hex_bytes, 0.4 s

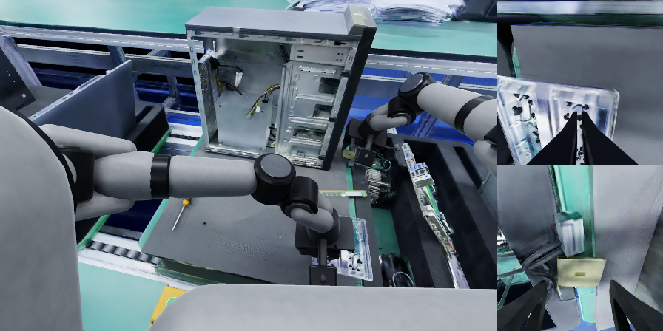R 316 486 562, -9 95 28, -94 -18 30, 53. L 163 489 231, 28 96 -6, -94 28 20, 4. Base. Camera 507, 0 70 71, 100 0 0

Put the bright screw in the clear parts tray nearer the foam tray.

82C8078707FD8117ED7AD800800800800800800FFF800800800
